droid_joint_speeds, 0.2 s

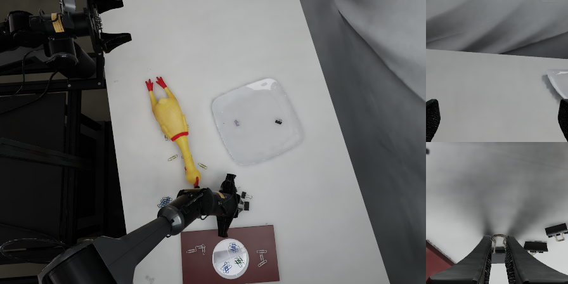R joints 24 113 -52 -61 25 -80, 381 -216 16, 48 -19 -86, 36 93 0, 12. L joints 11 1 -1 -3 17 0, 182 309 196, 98 5 -18, 6 -100 5, 100. Camera 319 -160 757, 4 19 -98, 98 -21 0

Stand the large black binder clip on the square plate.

[-0.02, -0.21, -0.03, 0.35, 0.05, -0.27, 1.00, 0.00, 0.00, 0.00, 0.00, 0.00, 0.00, 0.00]
